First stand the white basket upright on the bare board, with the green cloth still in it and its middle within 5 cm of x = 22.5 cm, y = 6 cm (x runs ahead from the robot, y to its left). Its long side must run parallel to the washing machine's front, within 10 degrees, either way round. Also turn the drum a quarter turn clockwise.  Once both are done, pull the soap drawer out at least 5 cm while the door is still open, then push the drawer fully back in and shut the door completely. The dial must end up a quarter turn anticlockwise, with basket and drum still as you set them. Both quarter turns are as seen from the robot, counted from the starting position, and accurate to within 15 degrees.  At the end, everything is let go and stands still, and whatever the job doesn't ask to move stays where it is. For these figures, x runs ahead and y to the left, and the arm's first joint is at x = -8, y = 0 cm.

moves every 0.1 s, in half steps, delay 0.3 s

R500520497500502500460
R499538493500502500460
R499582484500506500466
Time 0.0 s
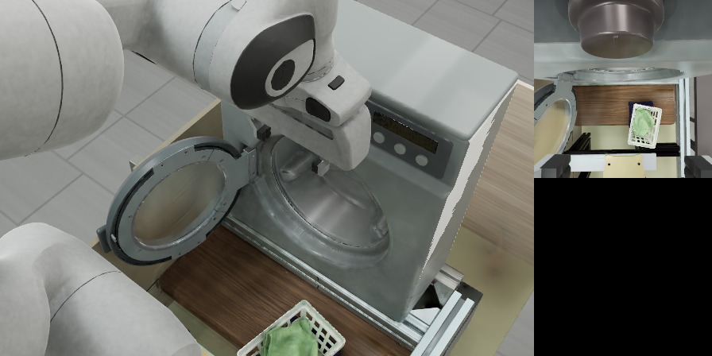C550 R505658390501600499577499436079e433573301

R498618474500508500488
R497656465500512500506
R497678459499514501500
R497688456499516501500
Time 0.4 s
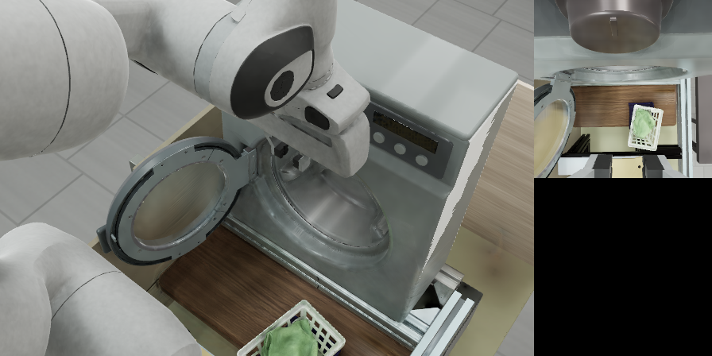C550 R505663390501600500577499436023e434572303

R499692455499516501500
R500694456497516503500
R500694456497516503500
R502684460496514504500
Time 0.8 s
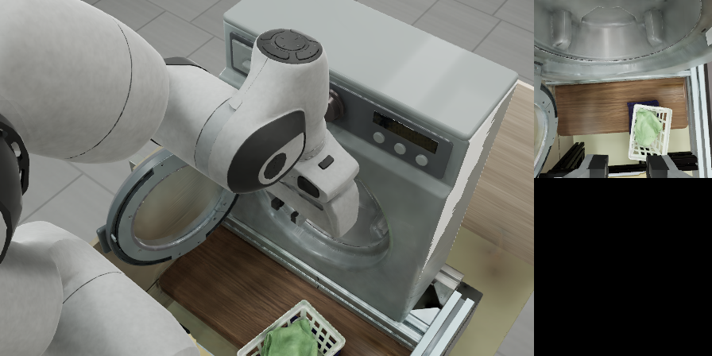C550 R505690384502600501572500431026e445568316

R501676463496514504500
R501644472495510507500
R504616480496508504500
R507574493497506503500
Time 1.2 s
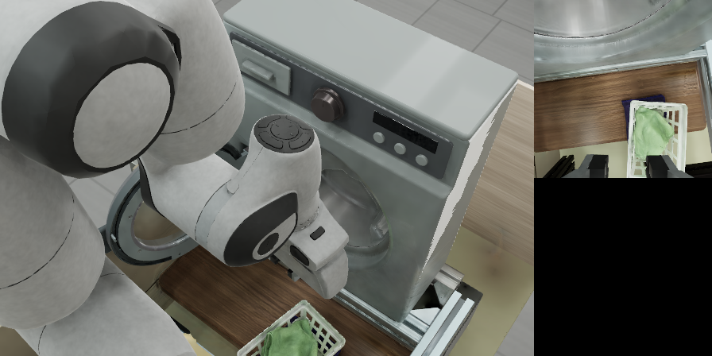C550 R504712379502600502568500427026e462567335

R508544500
R506520503
R504508504
hold
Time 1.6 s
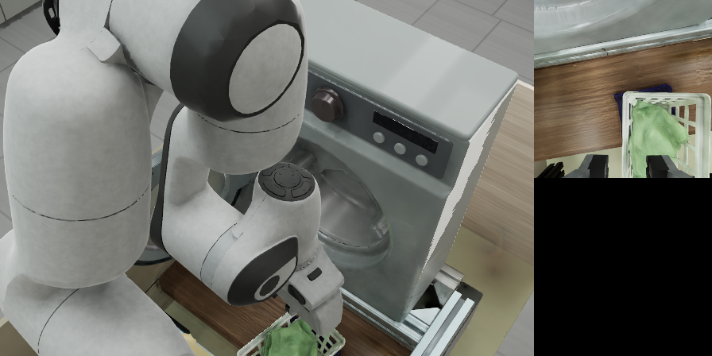C550 R504728375500600500566500425026e481574353

hold
hold
hold
hold
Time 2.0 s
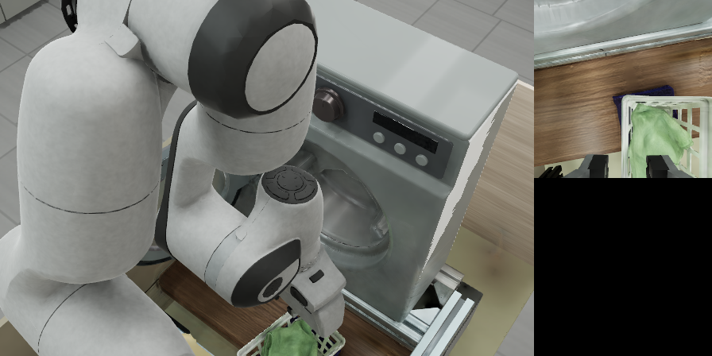C550 R505729376500600500565500424026e483576355

hold
hold
hold
hold
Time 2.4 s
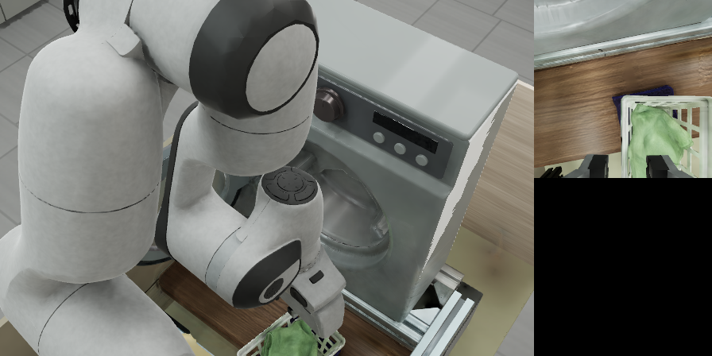C550 R505729376500600500565500424026e483576355

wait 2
R511512509
R522526518
R528550521
R528572521499502501500
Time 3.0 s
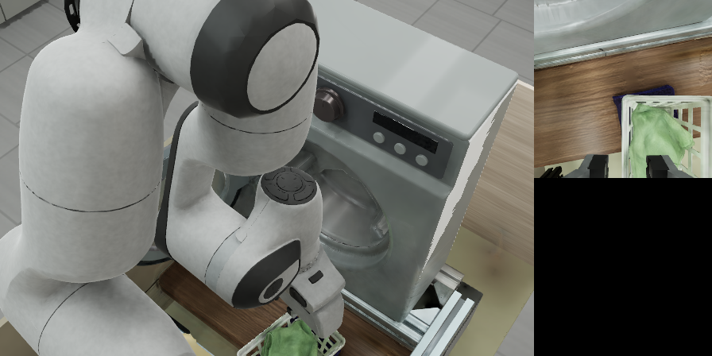C550 R505730376500600500565500424026e484577356

R518580513
R511580506
R506558503
R503536503
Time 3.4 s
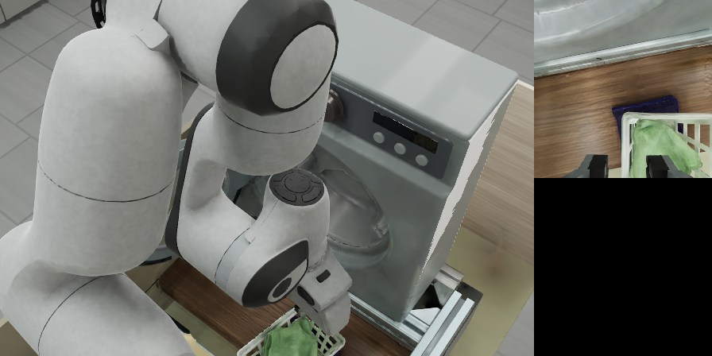C550 R508734379501600500565500424026e488581360

R503516503
R503504503
hold
hold
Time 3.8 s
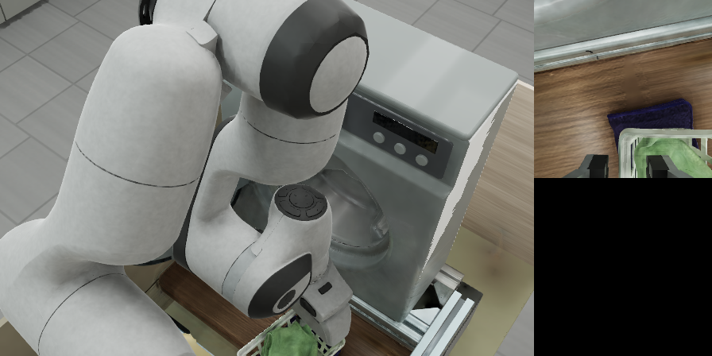C550 R509743379500600499564499424026e495589367

hold
hold
R500498500501502501474
R500498500501500501474
R500498500501500501490
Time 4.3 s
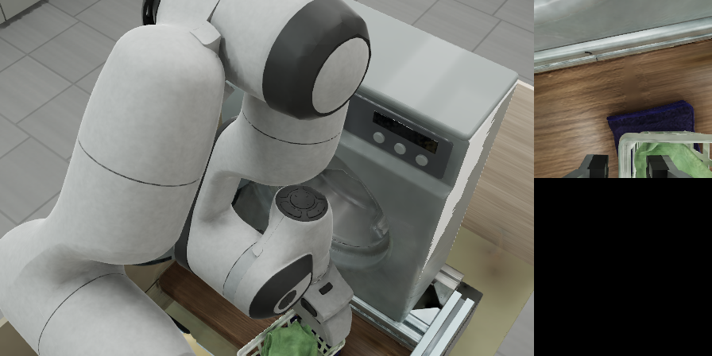C550 R509743379500600499564499424026e495590368

R500498500500500500494
R494484503500492500494
R488468505500484500494
R477466510500462500494
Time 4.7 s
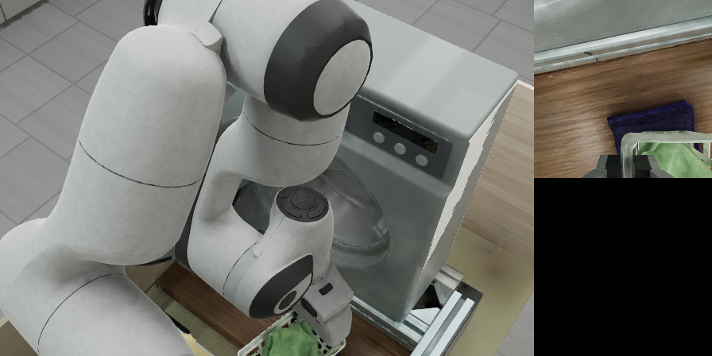C550 R509743379500600500564500423007e496590367

R464464511500444500494
R450470514497426500494
R443474512497418500494
R443480512496412498494
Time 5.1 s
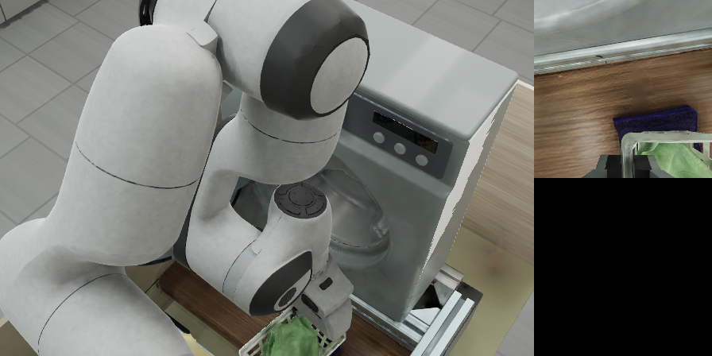C550 R508742381500600501570501429007e494589367

R444482511496410498494
R446484512496408498494
R447486514497408497494
R449488512497408497494
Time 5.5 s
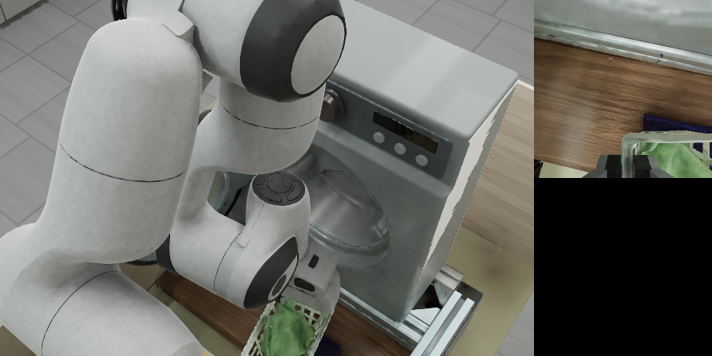C550 R499740385499600501594501466007e488587370

R449490512499408499494
R448496515500408497494
R450500514500408497494
R450508514500408497494
